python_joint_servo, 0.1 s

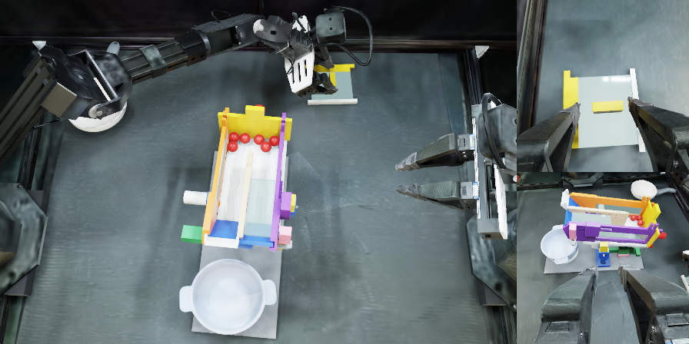R joints -10 -55 49 7 35 -8, 29 -192 306, 8 87 -48, 100 -8 1, 20. L joints 36 58 -42 -38 41 52, 337 -144 30, -1 -71 -71, -100 -5 6, 49. Camera -173 -23 868, 35 2 -94, 2 -100 -1
right.servo_j([-0.182, -0.961, 0.848, 0.127, 0.602, -0.143])
right.gripper.move(0.020)
left.servo_j([0.631, 1.005, -0.727, -0.655, 0.723, 0.914])
left.gripper.move(0.049)

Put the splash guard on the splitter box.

right.gripper.move(0.021)
left.servo_j([0.627, 1.017, -0.731, -0.654, 0.724, 0.913])
